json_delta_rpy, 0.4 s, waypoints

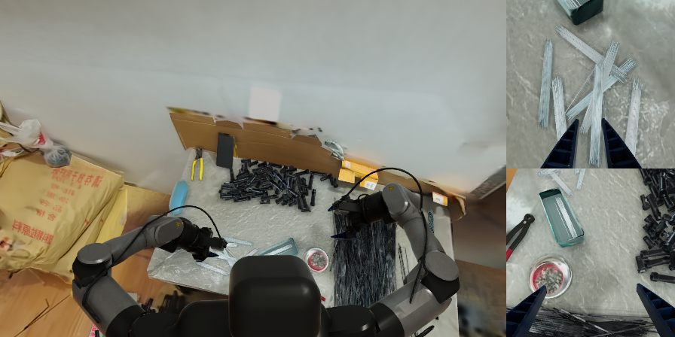R 394 -311 172, 2 59 -81, 100 -4 0, 97. L 333 122 62, -8 -56 -82, -98 20 -4, 23. Camera -12 15 1313, 49 -3 -87, -4 -100 2

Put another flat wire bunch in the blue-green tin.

{"right": {"position": {"x": -0.2, "y": 0.1, "z": -0.2}, "grip": 0.97}, "left": {"position": {"x": 2.7, "y": 29.2, "z": -2.3}, "rotation": {"roll": -0.8, "pitch": 2.5, "yaw": -4.3}}}
